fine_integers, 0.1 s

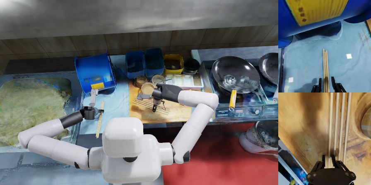R 384 -172 20, 1 0 -100, 90 -43 1, 19. L 391 247 35, 42 -4 -91, -9 -100 0, 29. Camera -137 -46 1193, 50 -1 -87, -5 -100 -2
38367,-17245,1960,26550,16672,114,1871,39117,24739,3530,30423,-1386,6695,2891

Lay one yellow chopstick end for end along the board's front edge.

37883,-16981,1505,26595,16725,81,1766,39113,24742,3520,30425,-1373,6693,2868
